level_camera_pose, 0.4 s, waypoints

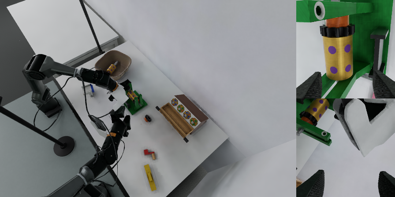R -109 681 322, 21 29 93, -28 -90 34, 60. L -131 787 491, 34 91 25, -72 42 -55, 56. Camera 902, -1 86 50, 100 1 0
R473670330521529593472410534060 L467697373534591525428542445056

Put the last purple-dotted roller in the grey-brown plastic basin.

R469657331512520597438425523060 L471697372538590522428544445056
